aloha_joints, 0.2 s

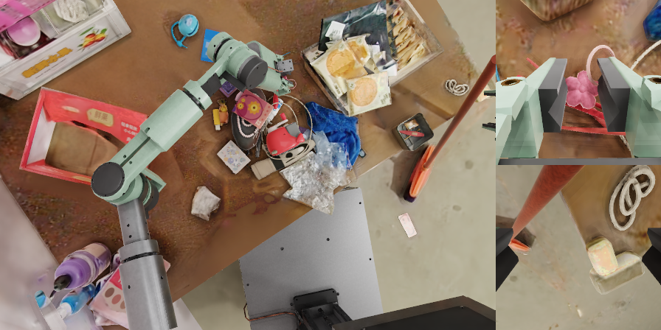R joints 117 -50 -86 -118 53 120 -52, 396 -453 79, 27 -1 -96, 96 -2 27, 75. L joints 22 75 -28 -62 -89 63 40, 568 69 47, -2 -54 -84, -100 -1 3, 21. Camera 352 299 960, 1 -10 -100, -17 -98 9
[0.392, 1.308, -0.486, -1.082, -1.557, 1.107, 0.702, 0.27, 2.045, -0.877, -1.504, -2.051, 0.932, 2.098, -0.906, 1.00]

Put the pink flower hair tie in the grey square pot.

[0.387, 1.295, -0.493, -1.096, -1.565, 1.118, 0.697, 0.03, 2.045, -0.877, -1.504, -2.051, 0.932, 2.098, -0.906, 1.00]
